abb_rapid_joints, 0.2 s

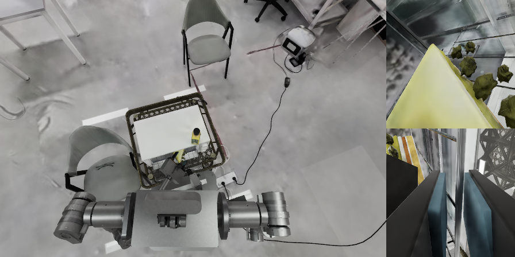R joints 87 -87 4 66 -86 -54 23, 224 -41 123, 82 44 -37, -36 -12 -93, 9. L joints -58 -106 136 -78 134 24 -68, 307 14 173, 86 -43 -27, -50 -63 -60, 82. Camera 59 -47 1412, 34 -1 -94, 0 -100 2
T_ROB_R: MoveAbsJ [86.6,-86.6,3.9,66.3,-85.9,-53.7,22.7], vmax, fine, tool0;
T_ROB_R: g_MoveTo 9.2;
T_ROB_L: MoveAbsJ [-58.4,-105.9,135.7,-78.4,134.0,24.3,-68.4], vmax, fine, tool0;
T_ROB_L: g_MoveTo 82.0;

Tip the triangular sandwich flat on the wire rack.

T_ROB_R: g_MoveTo 0.0;
T_ROB_L: MoveAbsJ [-58.0,-104.2,135.5,-80.8,133.0,23.6,-68.5], vmax, fine, tool0;
